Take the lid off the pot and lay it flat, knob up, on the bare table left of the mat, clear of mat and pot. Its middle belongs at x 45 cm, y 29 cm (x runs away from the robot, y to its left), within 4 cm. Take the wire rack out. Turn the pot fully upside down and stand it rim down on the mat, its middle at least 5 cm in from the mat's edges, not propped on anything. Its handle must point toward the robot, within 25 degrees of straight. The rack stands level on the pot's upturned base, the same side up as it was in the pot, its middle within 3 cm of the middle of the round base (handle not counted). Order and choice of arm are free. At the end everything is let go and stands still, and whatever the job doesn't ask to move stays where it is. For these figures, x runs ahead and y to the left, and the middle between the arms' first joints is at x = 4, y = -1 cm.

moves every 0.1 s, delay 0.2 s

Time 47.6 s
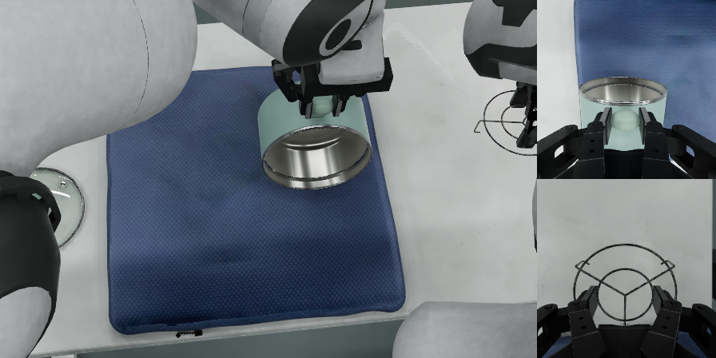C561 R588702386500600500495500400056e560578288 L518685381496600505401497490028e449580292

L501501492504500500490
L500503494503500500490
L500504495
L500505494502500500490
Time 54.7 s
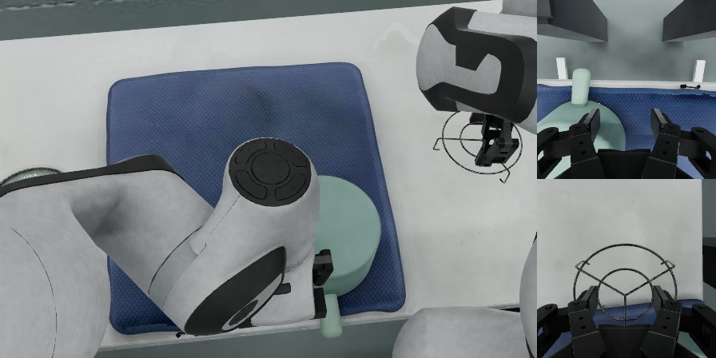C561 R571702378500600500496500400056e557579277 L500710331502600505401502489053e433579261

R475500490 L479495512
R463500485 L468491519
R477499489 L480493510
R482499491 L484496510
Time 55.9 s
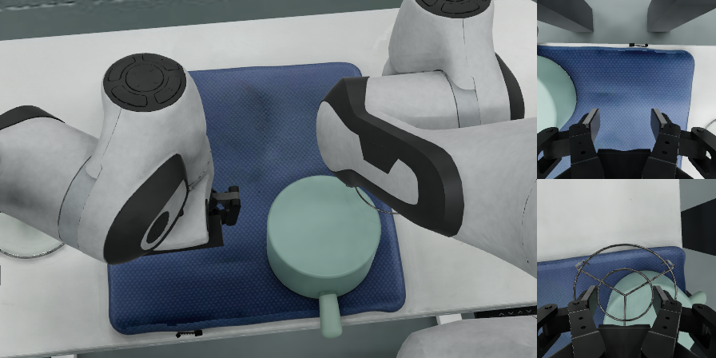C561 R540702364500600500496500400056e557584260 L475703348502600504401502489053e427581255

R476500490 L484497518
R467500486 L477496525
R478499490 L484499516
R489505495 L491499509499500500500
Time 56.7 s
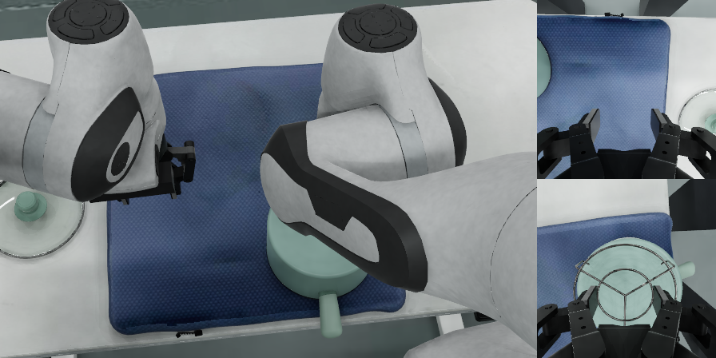C561 R524704357500600500496500400056e559585258 L462701361501600501401501489053e430579263

R495506499 L494499506
R494506498 L494500505
R495506498 L495500505499501500500
R495505498e494500501 L495499506
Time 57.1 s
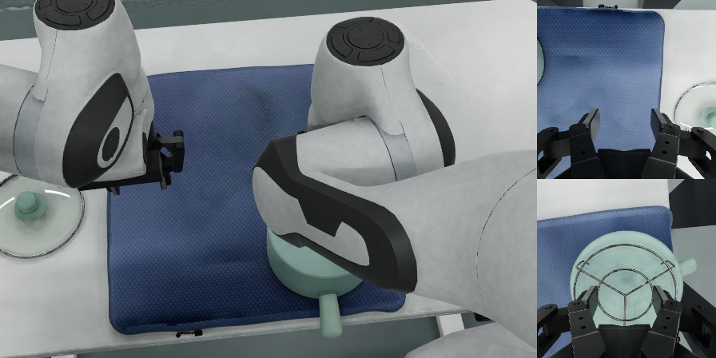C561 R522707356500600500496500400056e558584260 L459701364501600501401501489053e430579265

R496505499e494500501 L495499505
R497503500 L497500503
hold
hold
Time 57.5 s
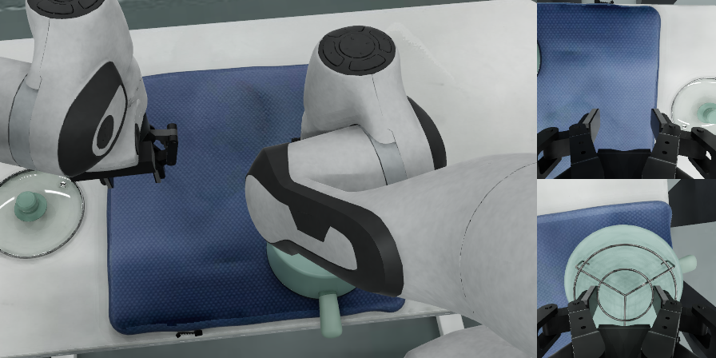C561 R521709355500600501495501400056e557583261 L458701366501600500401501489053e431579267

hold
hold
R500500500500500500514
R500500500500500500514
R500499500500500500514
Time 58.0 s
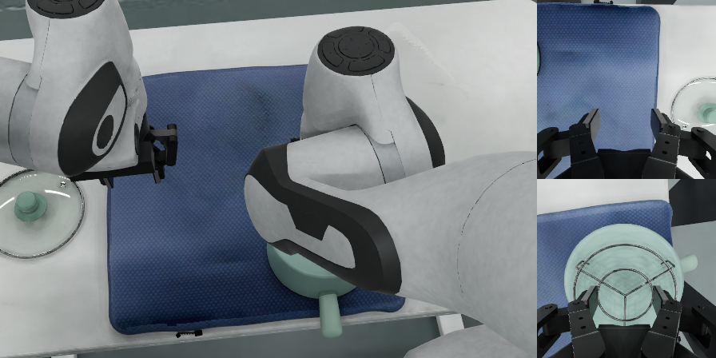C561 R520709355500600500495500400056e557583262 L458701366501600500401501490053e431579267

R500499500500500500508
R500476500
R501453499
R501436499
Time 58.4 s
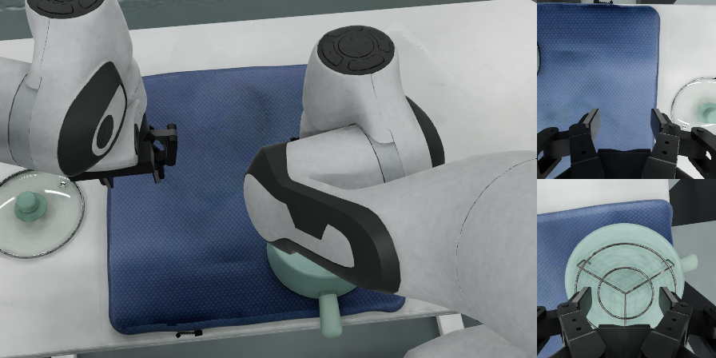C561 R520708355500600501495501400070e557584260 L457701366501600500401501490053e431579267

R502441497
R502471500
R502492501
R502505500
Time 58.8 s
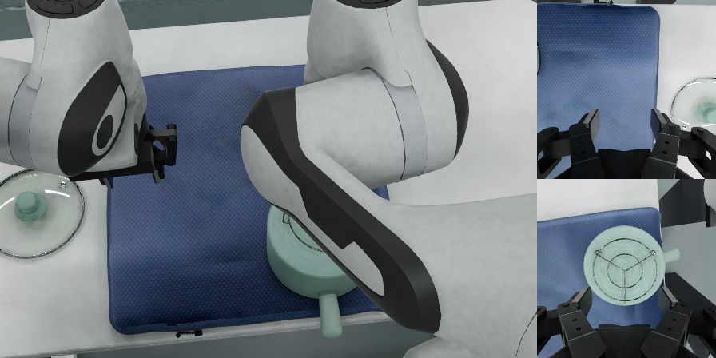C561 R520685355500600501496501400069e560591246 L457701366501600500401501490053e431579267

R501502501
hold
hold
hold
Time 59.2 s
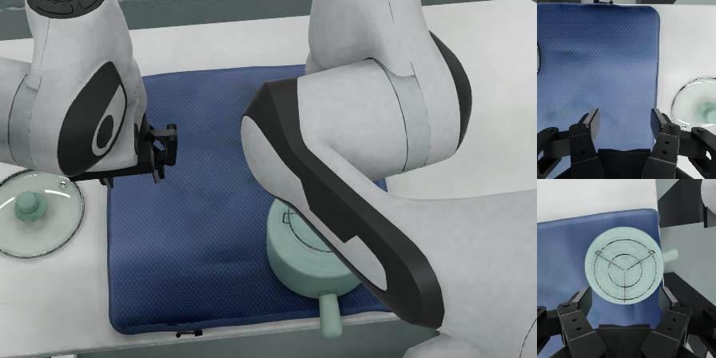C561 R520685355500600500495500400069e560591246 L457701366501600500401501490053e431579267

hold
hold
hold
hold
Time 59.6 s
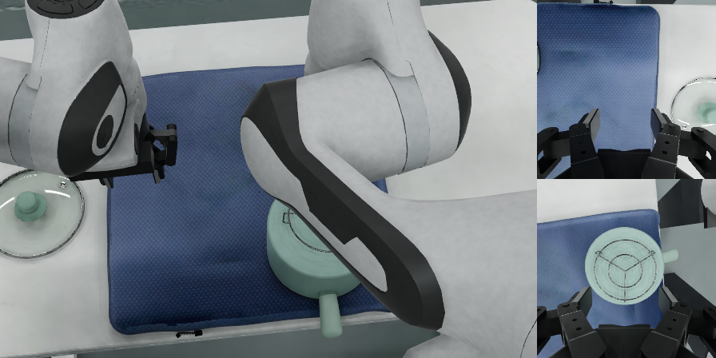C561 R520685355500600500495500400069e561591246 L457701366501600500401501490053e431579267

hold
hold
hold
hold
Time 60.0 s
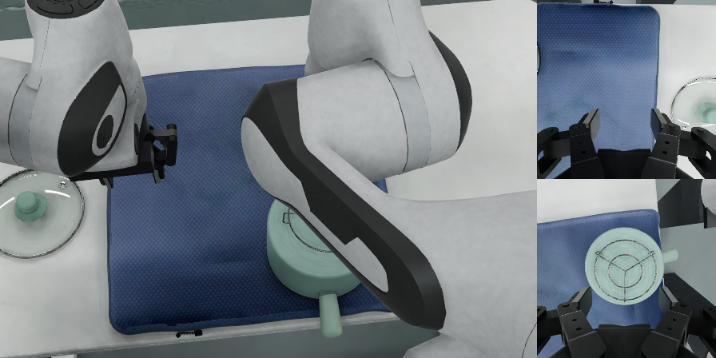C561 R520685355500600500495500400069e561591246 L457701366501600500401501490053e431579267

hold
hold
hold
hold
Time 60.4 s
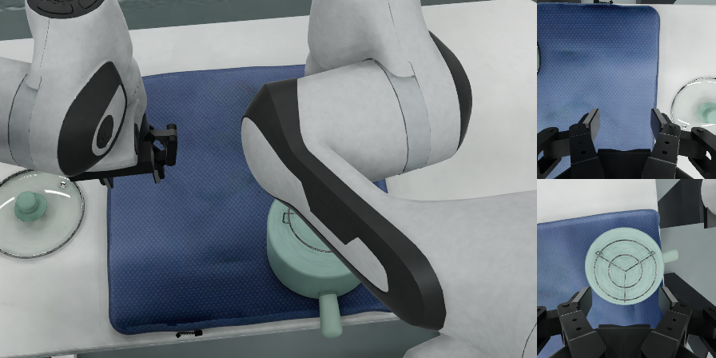C561 R520685355500600500495500400069e561591246 L457701366501600500401501490053e431579267

done
